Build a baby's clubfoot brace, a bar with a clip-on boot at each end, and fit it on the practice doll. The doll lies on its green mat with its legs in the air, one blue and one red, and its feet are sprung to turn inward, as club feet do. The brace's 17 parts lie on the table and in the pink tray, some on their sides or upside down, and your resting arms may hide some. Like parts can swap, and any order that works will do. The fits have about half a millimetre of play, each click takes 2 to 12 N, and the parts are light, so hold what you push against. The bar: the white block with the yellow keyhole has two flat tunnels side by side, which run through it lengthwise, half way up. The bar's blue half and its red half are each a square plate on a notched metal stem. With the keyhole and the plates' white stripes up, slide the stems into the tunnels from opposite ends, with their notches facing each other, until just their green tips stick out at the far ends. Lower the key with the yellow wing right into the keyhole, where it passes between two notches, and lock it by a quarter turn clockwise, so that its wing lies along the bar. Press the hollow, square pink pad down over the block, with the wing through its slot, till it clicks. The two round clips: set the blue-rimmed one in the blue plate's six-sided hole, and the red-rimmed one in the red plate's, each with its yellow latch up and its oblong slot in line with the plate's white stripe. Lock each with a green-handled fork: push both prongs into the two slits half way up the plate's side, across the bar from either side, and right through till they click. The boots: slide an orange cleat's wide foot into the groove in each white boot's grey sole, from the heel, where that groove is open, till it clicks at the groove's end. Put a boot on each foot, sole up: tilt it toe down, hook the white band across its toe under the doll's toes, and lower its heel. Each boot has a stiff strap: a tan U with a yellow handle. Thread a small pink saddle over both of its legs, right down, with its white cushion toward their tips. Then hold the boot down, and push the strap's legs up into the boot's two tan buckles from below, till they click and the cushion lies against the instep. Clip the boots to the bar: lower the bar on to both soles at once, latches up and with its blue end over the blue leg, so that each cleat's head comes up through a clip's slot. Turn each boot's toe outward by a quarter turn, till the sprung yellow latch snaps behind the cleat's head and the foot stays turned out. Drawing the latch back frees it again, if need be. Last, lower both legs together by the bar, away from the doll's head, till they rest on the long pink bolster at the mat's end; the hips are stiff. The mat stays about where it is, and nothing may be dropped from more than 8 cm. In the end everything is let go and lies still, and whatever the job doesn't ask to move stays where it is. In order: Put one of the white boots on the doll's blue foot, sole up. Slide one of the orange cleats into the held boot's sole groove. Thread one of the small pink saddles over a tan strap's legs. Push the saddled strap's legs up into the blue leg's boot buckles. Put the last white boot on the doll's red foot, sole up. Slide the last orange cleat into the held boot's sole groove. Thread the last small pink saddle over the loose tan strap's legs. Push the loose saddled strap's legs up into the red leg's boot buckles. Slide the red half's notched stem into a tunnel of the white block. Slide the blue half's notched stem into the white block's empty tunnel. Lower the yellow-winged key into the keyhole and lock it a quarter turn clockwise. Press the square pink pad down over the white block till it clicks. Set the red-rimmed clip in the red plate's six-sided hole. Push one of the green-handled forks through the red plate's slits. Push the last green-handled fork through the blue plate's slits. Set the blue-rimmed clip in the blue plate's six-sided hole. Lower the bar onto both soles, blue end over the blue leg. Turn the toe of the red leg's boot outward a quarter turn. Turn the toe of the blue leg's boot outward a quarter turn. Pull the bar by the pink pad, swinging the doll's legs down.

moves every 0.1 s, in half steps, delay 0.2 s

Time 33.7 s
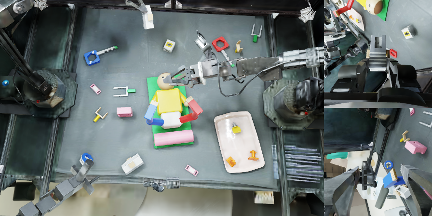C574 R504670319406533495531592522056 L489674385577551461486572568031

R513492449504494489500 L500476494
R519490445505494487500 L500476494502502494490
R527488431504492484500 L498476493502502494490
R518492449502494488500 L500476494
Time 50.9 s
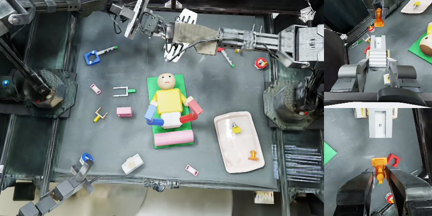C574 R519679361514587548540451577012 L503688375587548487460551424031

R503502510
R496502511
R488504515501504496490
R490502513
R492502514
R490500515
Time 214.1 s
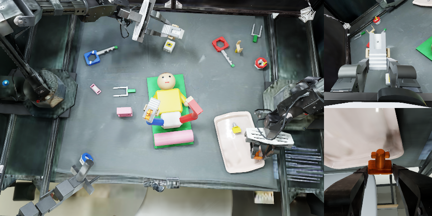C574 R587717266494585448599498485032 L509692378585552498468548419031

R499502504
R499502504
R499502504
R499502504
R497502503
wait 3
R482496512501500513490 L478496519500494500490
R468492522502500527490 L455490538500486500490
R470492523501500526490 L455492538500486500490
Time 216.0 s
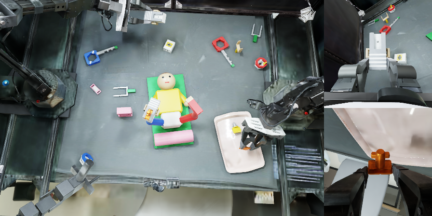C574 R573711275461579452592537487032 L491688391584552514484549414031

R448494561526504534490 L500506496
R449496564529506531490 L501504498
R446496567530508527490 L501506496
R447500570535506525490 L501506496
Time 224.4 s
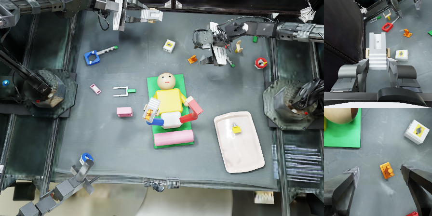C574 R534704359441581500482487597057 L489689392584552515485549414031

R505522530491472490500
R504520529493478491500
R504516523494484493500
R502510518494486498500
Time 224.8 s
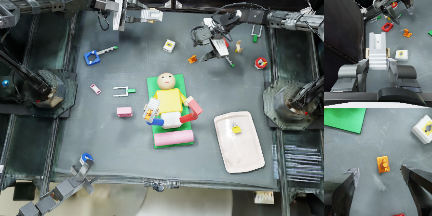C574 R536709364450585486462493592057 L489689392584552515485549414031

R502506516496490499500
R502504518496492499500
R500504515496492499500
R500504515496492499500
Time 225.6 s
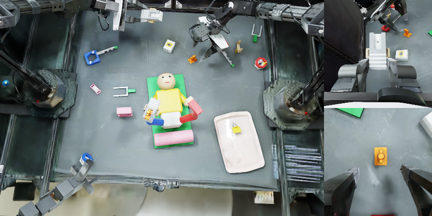C574 R538715368458587474449501586057 L489689392584552515485549414031

R496492505
R495490507
R496492505
R495490507
R495490507
R494492504
R494492504
R496492505
R496490505
R496490505
R494490504
R496490505
R489508500503502503473
R484522496504504501473
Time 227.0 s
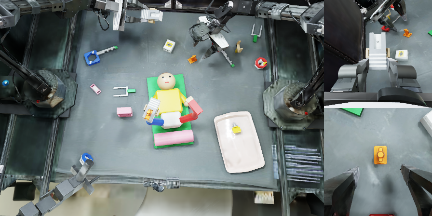C574 R538715368458587473449502586057 L489689392584552515485549414031

R484522492501504503485
R487520484
R487518484
R489518485
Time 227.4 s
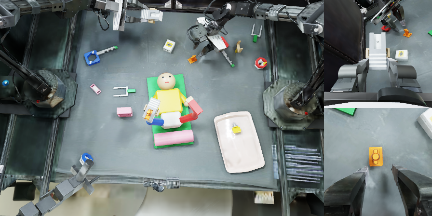C574 R536718369457587476451500587031 L489689392584552515485549414031

R492514486
R491508486
R492510486
R492512486
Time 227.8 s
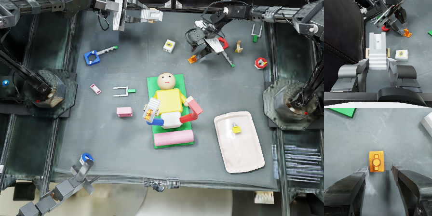C574 R535721368457587476451500587031 L489689392584552515485549414031

R491514486
R492510486
R497504486
R498498489
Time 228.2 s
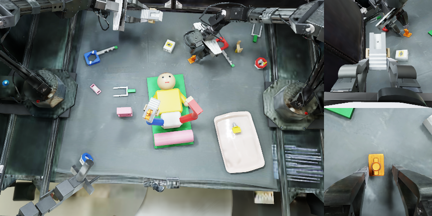C574 R534724368457587476451500587031 L489689392584552515485549414031

R497496490
R499496491
R499496491
R497496490
R497496490
R497496490
R497496490
R499496491
R497496490
R497496490
R498496493
R499496491
R497496492
R498496489
R495494485500500500500
R496494483
R496494488
R497492490
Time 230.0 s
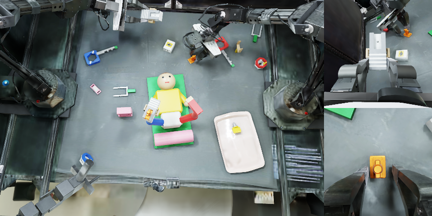C574 R534724367458587475450500587031 L489689392584552515485549414031

R498492493
R498492493
R498490495
R498490495
R499492491
R497492492
R498490495
R498492493
R498492493
R498492493
R498492493
R498492493
R497490492
R498492493
R498490493499502502469
R497490492499500502469
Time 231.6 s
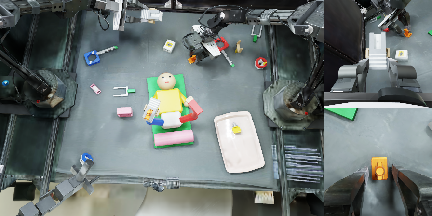C574 R533725366458587475450500587031 L489689392584552515485549414031

R496490494499502502483
R498490495499502502488
R496488494499500502489
R496488494499500502489
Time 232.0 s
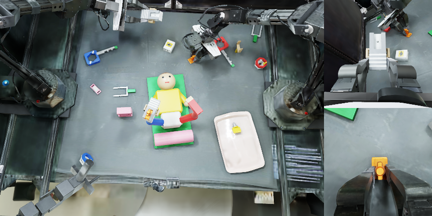C574 R534725366458587475450501587012 L489689392584552515485549414031

R494458493
R491426496
R489432500
R480422503497508503490 L498510471484504502490
R473412504489518500490 L496520445470508501490
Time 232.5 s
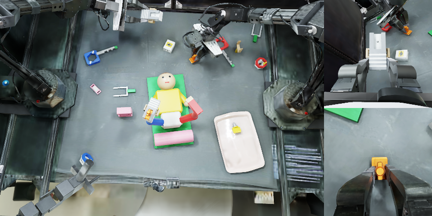C574 R534721365459588474451503587012 L489689392584552515485549414031

R475426503493514502490 L496518451476508501490
R473432504489516500490 L499514448473510502490
R471434504484522496490 L502512441467512502490
R468428505480528492490 L508512436460514504490
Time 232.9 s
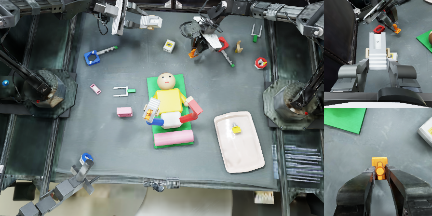C574 R532711366459587472460511591012 L488691386584554506482537409031

R468430505480528490490 L514508441458514503490
R471432504478528489490 L521502452457516505490
R475434503479528488490 L524492460459516506490
R478436502480528486490 L524490466461516506490
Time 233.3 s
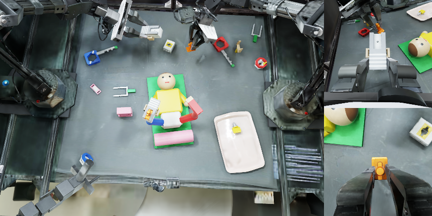C574 R528701367460586468478525594012 L489693375583555486476513404031

R478434502482526486490 L525490469462516509490
R482436502482528485490 L524492473463516511490
R485436500482528485490 L525490475463516513490
R486436499483526483490 L527488485464516516490
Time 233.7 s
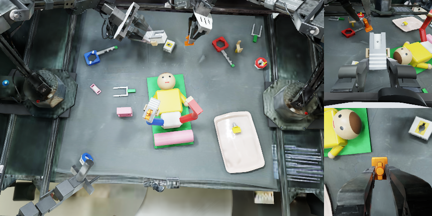C574 R525692368463586464501539592012 L493693369578553466468487406031

R489436502483526483490 L530488490465518518490
R490444498488522487490 L533490504472516517490
R492454499493516491490 L532490512482512514490
R492462499496512494490 L530490516487510510490
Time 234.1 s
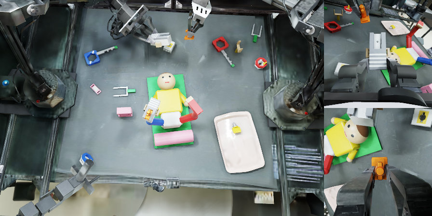C574 R524684369467586460524548584012 L497692367569550448463463415031

R493468497495510496490 L526488515491508507490
R493470497497508497490 L522490511492508505490
R493474497 L517490505494506504490
R486478499500504500490 L511490500
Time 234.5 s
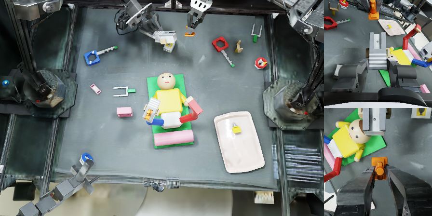C574 R524680369470586459535550579012 L501692370562550439461453421031

R481480499500504500490 L507488498
R477482498500504500490 L505488498
R477480498499504502490 L505488498
R482480497 L505488498
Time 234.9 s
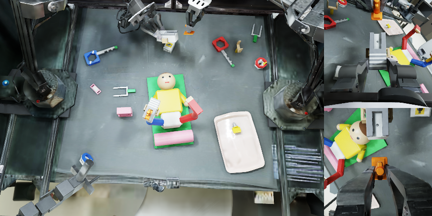C574 R523679370471587459540550577012 L502692371560550437460451423031

R489482496 L505490498
R490482494 L505488498
R491482495 L505488498
R491482495 L504488500
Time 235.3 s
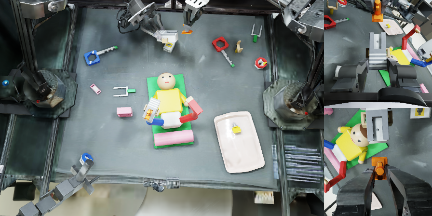C574 R521679370471587459542550576012 L502693371560550437460451423031

R491482495 L505488498
R491482495 L504490500
R491482495 L505488498
R494484493 L505488498
R495486496 L505488498
R497488497 L505490498
R498488499 L505488498
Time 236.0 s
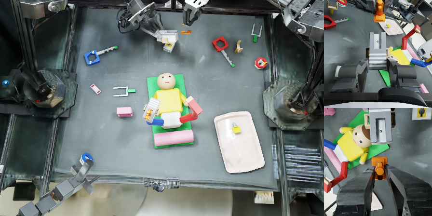C574 R521678370470586459541550576012 L502693371560550437460451423031

R499490497 L505488498
R499492497 L505488498
R499490497 L504490500
R499490497 L503490499
R499490497 L503490499
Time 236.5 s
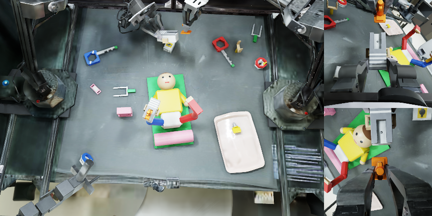C574 R520678370470586459541550576012 L503692371560550437460450423031

R500490500 L503490499
R501490498 L503490499
R501492498 L503490499
R500490500 L504490500
R501492498 L504490500
R499490497 L503492499
R501490498 L503492499
R499492497 L503492499
R501490498 L503492499
R499490497 L503492499
R496498500500498500490 L503492499
R493502502 L503492499
R492510503 L503492499
R495510502 L503492499
R493510502502496501490 L503492499
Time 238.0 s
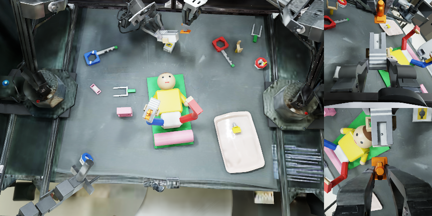C574 R520678370470586459540550576012 L503692371560550437460450423031

R490512503 L500494500
R490512503 L500496500
R492508503
R497504503 L500496500
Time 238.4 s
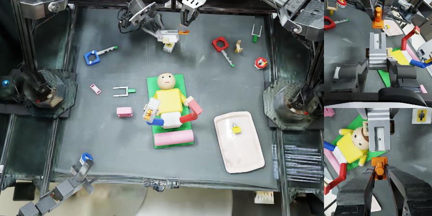C574 R519680371471586459540550577012 L503692370560550437460450423031

R499504502 L499494502
L499496502
hold
hold
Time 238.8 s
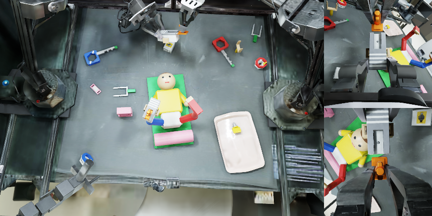C574 R518680371471586459539550577012 L503692370560550437460450423031

hold
hold
hold
hold
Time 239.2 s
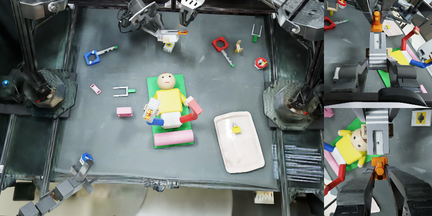C574 R518681371471586459539550577012 L503691370560550437460450423031

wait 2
R500498500499498502490
R497496497
R497496497
R499496497
R499496497
hold
